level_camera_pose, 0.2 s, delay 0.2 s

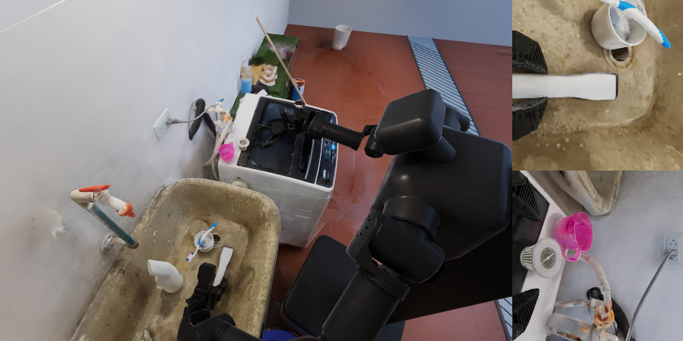R -25 853 843, -94 30 -13, -15 -4 99, 82. L -146 1004 240, 14 79 60, 97 1 -24, 31. Camera 1018, 0 79 61, 100 0 0
R494713461406530487485496599082 L464751310514579560597501476031

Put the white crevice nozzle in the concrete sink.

R488716461406530486485497599083 L464751310514579560597501476055
